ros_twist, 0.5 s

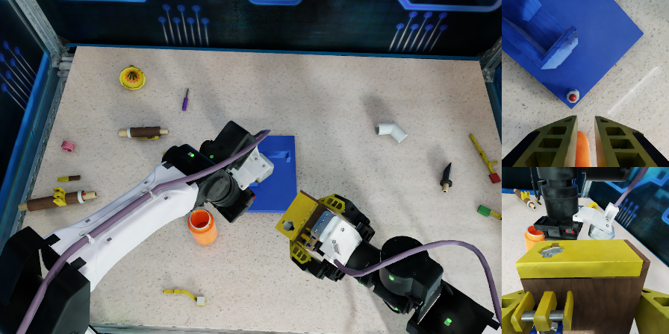R 228 -62 197, 63 70 -34, 78 -55 32, 76. L 305 66 94, 18 -24 -95, -71 -71 5, 13. Camera 34 34 826, 43 1 -90, 4 -100 1

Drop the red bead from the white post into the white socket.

right_twist: {linear: {x: 0.000, y: 0.000, z: 0.000}, angular: {x: 0.00, y: 0.00, z: 0.00}}
right_gripper: {position: 0.035}
left_twist: {linear: {x: 0.000, y: -0.001, z: -0.030}, angular: {x: -0.01, y: 0.00, z: 0.01}}
left_gripper: {position: 0.013}
